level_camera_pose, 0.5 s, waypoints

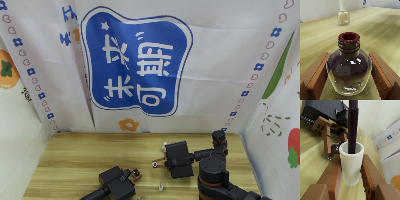R 6 798 465, -98 21 -6, -19 -65 74, 16. L -79 857 454, 75 26 61, 63 0 -78, 33. Camera 887, -2 68 74, 100 2 0
R501699366402521494481435574016 L480714364575526561563500422033

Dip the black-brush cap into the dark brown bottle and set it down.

R497713364405525484482497598000 L480715363575526561563500422000
